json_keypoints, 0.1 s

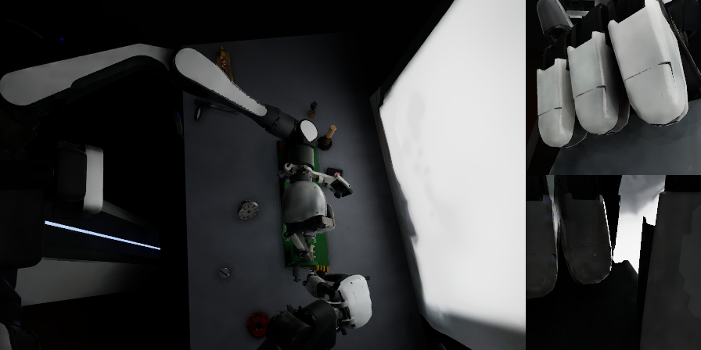R 491 -167 121, -14 68 -72, -96 8 27, 17, tips 33 93 68, 35 49 73, 22 72 5, 35 72 -11, 50 70 -24. L 480 -72 144, -24 -51 -83, -24 -79 56, 91, tips 28 -132 75, 34 -14 79, 19 -71 12, 34 -70 -2, 41 -78 -26. Camera 358 -130 866, 3 29 -96, 99 -11 0
{"right": {"points": [508.2, -248.2, 206.9, 508.7, -168.1, 115.6, 473.1, -165.0, 125.7], "thumb": [33.2, 93.5, 68.3], "index": [35.1, 49.2, 73.2], "middle": [21.9, 72.2, 4.6], "ring": [35.0, 72.3, -10.7], "little": [50.5, 69.7, -23.7]}, "left": {"points": [509.2, -10.8, 243.4, 467.1, -115.9, 175.2, 493.4, -28.1, 113.3], "thumb": [28.1, -131.8, 75.2], "index": [33.6, -13.8, 78.9], "middle": [19.4, -70.6, 11.9], "ring": [34.3, -70.1, -2.3], "little": [41.0, -78.0, -26.3]}}

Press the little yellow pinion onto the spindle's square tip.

{"right": {"points": [513.6, -244.9, 203.7, 502.7, -162.8, 116.3, 484.0, -160.6, 123.0], "thumb": [33.8, 93.7, 68.0], "index": [35.1, 49.1, 73.3]}, "left": {"points": [509.0, -15.7, 243.0, 467.7, -123.1, 176.6, 494.1, -33.1, 112.1], "thumb": [28.3, -131.4, 75.2], "index": [33.7, -14.6, 78.8]}}
